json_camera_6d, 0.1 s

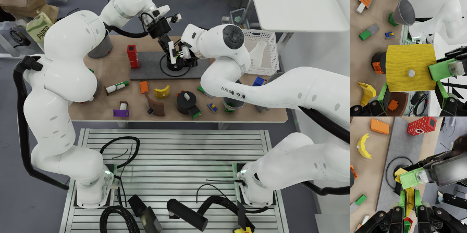R 29 -273 909, -40 -14 90, -29 -92 -27, 13. L -5 -260 946, 53 80 28, 17 22 -96, 74. Camera 1009, 2 -42 -91
{"right": {"position": [0.029, -0.273, 0.909], "rotation": [-0.866, 0.375, -0.330, -0.293, -0.917, -0.270], "gripper": 0.013}, "left": {"position": [-0.005, -0.260, 0.946], "rotation": [0.827, -0.562, 0.019, 0.173, 0.222, -0.960], "gripper": 0.074}}

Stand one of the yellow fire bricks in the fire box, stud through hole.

{"right": {"position": [0.029, -0.272, 0.911], "rotation": [-0.866, 0.375, -0.330, -0.295, -0.917, -0.269], "gripper": 0.000}, "left": {"position": [-0.005, -0.261, 0.945], "rotation": [0.828, -0.561, 0.018, 0.171, 0.222, -0.960], "gripper": 0.082}}
